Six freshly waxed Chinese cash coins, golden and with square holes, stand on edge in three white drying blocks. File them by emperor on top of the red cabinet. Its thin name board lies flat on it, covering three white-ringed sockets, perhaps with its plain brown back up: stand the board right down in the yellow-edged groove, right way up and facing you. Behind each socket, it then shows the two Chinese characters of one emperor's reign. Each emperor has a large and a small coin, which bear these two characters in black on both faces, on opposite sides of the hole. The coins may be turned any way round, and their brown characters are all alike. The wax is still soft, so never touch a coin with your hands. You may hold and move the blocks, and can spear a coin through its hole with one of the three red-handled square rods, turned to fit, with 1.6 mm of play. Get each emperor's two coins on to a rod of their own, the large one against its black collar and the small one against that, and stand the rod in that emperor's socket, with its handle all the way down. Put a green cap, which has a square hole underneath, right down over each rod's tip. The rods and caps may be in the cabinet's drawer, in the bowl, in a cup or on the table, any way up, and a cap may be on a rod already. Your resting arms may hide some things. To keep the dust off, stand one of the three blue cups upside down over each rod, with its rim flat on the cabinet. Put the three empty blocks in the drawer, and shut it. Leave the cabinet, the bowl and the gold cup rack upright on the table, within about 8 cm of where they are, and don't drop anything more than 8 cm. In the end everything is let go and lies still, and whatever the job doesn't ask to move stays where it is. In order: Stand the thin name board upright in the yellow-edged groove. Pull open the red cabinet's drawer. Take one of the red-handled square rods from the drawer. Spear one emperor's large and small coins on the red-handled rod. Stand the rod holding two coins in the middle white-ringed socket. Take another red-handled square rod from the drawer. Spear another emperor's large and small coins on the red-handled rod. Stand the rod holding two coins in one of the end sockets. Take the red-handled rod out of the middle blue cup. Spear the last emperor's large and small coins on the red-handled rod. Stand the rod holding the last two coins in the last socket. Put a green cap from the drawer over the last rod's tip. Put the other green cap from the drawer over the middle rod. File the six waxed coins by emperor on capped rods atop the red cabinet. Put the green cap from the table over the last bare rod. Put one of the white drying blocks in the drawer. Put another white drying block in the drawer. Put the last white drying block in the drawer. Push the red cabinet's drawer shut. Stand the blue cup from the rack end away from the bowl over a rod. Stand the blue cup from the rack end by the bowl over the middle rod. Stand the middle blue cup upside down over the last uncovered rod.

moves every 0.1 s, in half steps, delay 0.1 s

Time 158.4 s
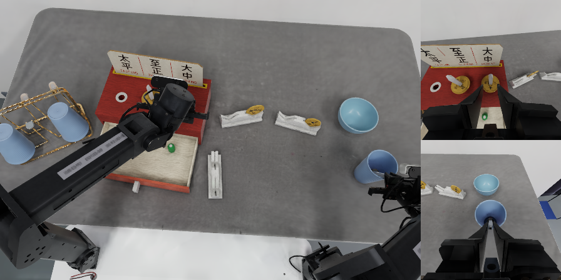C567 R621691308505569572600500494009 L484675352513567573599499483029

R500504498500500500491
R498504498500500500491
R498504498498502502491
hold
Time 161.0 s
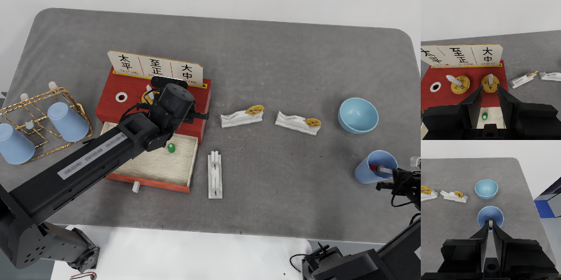C567 R621682308505570571600501493009 L484675352513567573599499483029

R500496502
hold
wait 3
R500470498 L510496493500514496500
R498440496 L523490485500526494500
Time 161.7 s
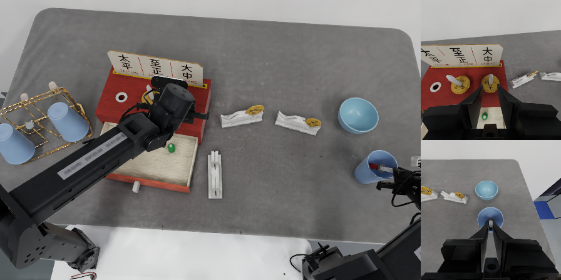C567 R621677309505569572600500493009 L485675351517567572598498479029

R496446494 L527488486500528494500
R493450490 L527488488502530494500
R493442488 L529488484502534494500
R495448490 L527488486502530494500
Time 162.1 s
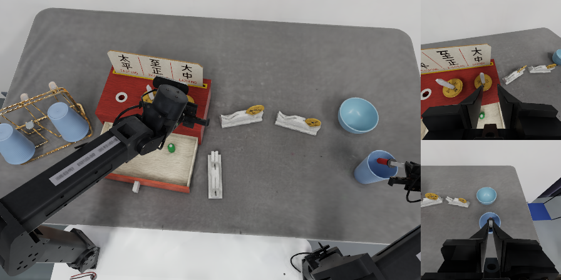C567 R621665308506568573600499493009 L489673348532566568592495462029

R474470496494498508491 L531486484502534494500
R460480502489496513491 L533486480502540492500
R441494508487494519491 L538482476502544492500
R433508512483496523491 L542480476503546490500
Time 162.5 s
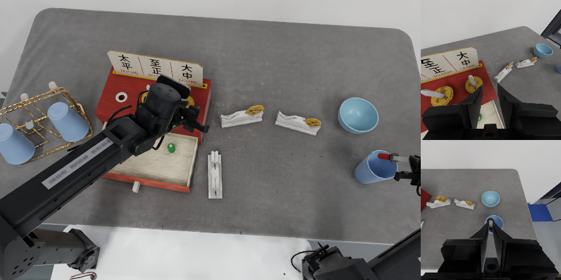C567 R613660310497572570600506498009 L494671344549564559581491442029

R427516514480496525491 L542480474503546490500
R429514516483498523491 L542476476505546490500
R431514516483498521491 L542476474505546490500
R431512516481498521491 L540480474505546490500
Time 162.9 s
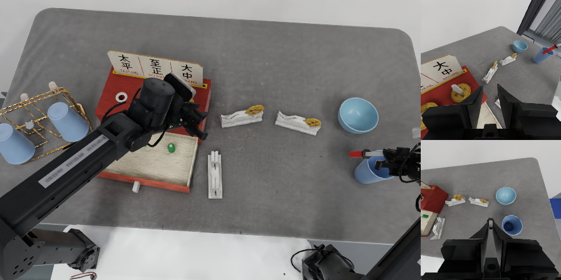C567 R598661314483576562598520503009 L501668340567560544562487422029

R433512514481498521491 L540482472503548490500
R433514514481498523491 L540484472503548490500
R433514516481498521491 L538484470503548490500
R433512516481498521491 L536482470503546490500
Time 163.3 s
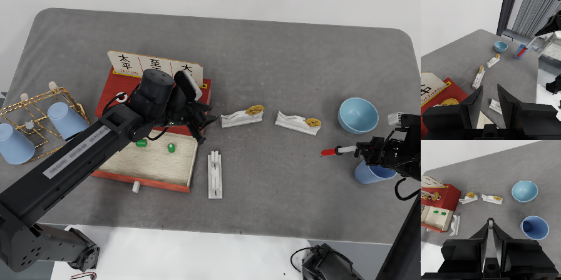C567 R584663318469579553594534505009 L508665336580555524537485408029

R433510516481498521491 L538484472502544492500
R433510516481498521491 L540488472502542492500
R433512518483496521491 L549508481500530494500
R431510518483496521491 L559522488500518496500
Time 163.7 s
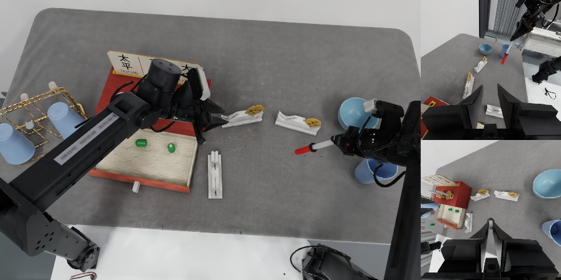C567 R570664322456579543588546505009 L516665333585552507518485403029

R431508522485496521491 L541516492500508496500
R431506522485496521491 L518500499
R431506522485496521491 L504494504
R431506522485496519491
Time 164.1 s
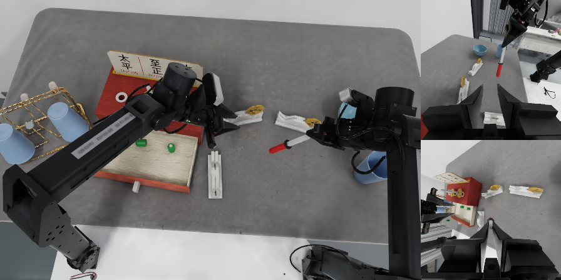C567 R558665325445576534582557504009 L520666332586551506515486402029

R430506524485494519491
R430506524485494521491
R459504514489498513491
R463504512489498511491
